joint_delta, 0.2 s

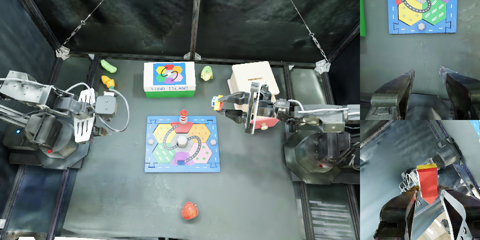R joints -10 -30 57 17 -15 107, 68 -90 258, 22 95 -23, -57 -7 -82, 27. L joints -7 -43 42 7 67 -14, 0 249 211, 8 -41 -91, -99 -10 -4, 36. Camera -271 19 890, 41 1 -91, 5 -100 1

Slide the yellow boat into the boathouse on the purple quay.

R527528491510442535473 L500500500500500500501
